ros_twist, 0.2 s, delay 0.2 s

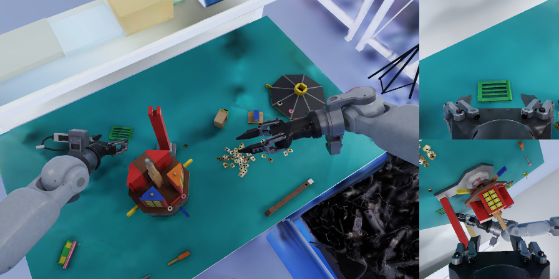R 479 -106 238, -5 96 -27, -88 9 47, 54. L 638 269 52, 69 -17 -70, -24 -97 0, 89. Camera 167 11 906, 45 -5 -89, -12 -99 0

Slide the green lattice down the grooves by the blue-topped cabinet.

right_twist: {linear: {x: 0.000, y: 0.000, z: 0.000}, angular: {x: 0.00, y: 0.00, z: 0.00}}
right_gripper: {position: 0.054}
left_twist: {linear: {x: 0.013, y: -0.001, z: -0.010}, angular: {x: -0.03, y: 0.04, z: 0.06}}
left_gripper: {position: 0.090}
